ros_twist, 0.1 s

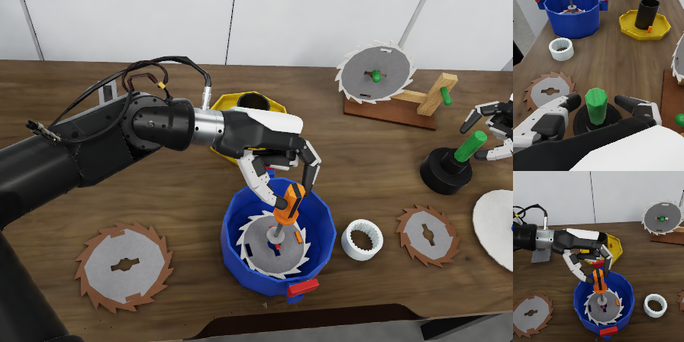R 473 -380 128, -6 81 -59, 100 7 -1, 43, tips -5 109 185, -5 171 180, -14 122 115, -33 124 111, -52 127 109. L 349 10 200, -73 -37 -57, 38 -92 10, 24, tips 9 121 179, 8 164 176, 17 124 114, 36 124 110, 55 128 108. Camera 84 181 724, 50 -20 -84, -16 -98 14

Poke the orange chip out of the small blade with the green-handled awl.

right_twist: {linear: {x: -0.001, y: 0.001, z: -0.022}, angular: {x: 0.02, y: 0.02, z: -0.01}}
right_gripper: {position: 0.050}
right_thumb: {thumb_x: 0.000, thumb_y: 0.000, thumb_z: 0.000}
right_index: {index_x: 0.000, index_y: 0.000, index_z: 0.000}
right_middle: {middle_x: 0.000, middle_y: 0.000, middle_z: 0.000}
right_ring: {ring_x: 0.000, ring_y: 0.000, ring_z: 0.000}
right_little: {little_x: 0.000, little_y: 0.000, little_z: 0.000}
left_twist: {linear: {x: 0.002, y: 0.005, z: -0.038}, angular: {x: 0.00, y: 0.00, z: 0.00}}
left_gripper: {position: 0.000}
left_thumb: {thumb_x: 0.000, thumb_y: 0.000, thumb_z: 0.000}
left_index: {index_x: 0.000, index_y: 0.000, index_z: 0.000}
left_middle: {middle_x: 0.000, middle_y: 0.000, middle_z: 0.000}
left_ring: {ring_x: 0.000, ring_y: 0.000, ring_z: 0.000}
left_little: {little_x: 0.000, little_y: 0.000, little_z: 0.000}
